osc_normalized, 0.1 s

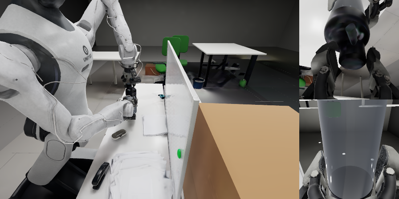R 237 335 118, 1 96 -28, -100 1 0, 83. L 228 335 233, -6 13 -99, -90 -43 0, 43. Camera 418 -589 646, -4 87 -49, 100 5 0

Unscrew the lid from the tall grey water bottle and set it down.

[0.000, 0.000, 0.000, 0.000, 0.000, 0.000, -0.03, 0.001, -0.008, 0.000, 0.009, 0.000, 0.114, 0.64]
